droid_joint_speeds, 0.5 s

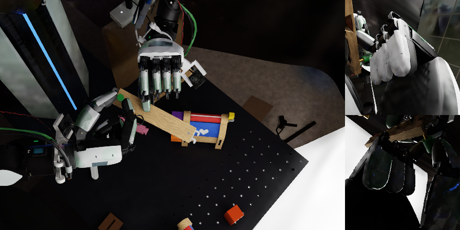R joints -33 -45 49 -23 29 58, 353 -37 269, -8 83 55, -80 -38 45, 11, tips 38 90 68, 39 53 72, 23 75 4, 40 72 -8, 55 70 -19. L joints 49 -65 50 3 -88 74, 386 -1 223, 21 -91 -36, 38 -26 89, 9, tips 19 -89 78, 18 -52 80, 14 -73 18, 31 -73 7, 48 -74 -3. Camera 647 -201 913, -28 30 -91, 73 68 0

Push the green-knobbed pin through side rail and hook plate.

[-0.02, -0.02, 0.00, 0.04, 0.01, -0.04, 0.98, 0.000, 0.000, 0.000, 0.000, 0.000, 0.000, 0.000, 0.000, 0.000, 0.000, 0.000, 0.000, 0.000, 0.000, 0.000, 0.00, 0.00, 0.00, 0.00, 0.00, 0.00, 1.00, 0.000, 0.000, 0.000, 0.000, 0.000, 0.000, 0.000, 0.000, 0.000, 0.000, 0.000, 0.000, 0.000, 0.000, 0.000]
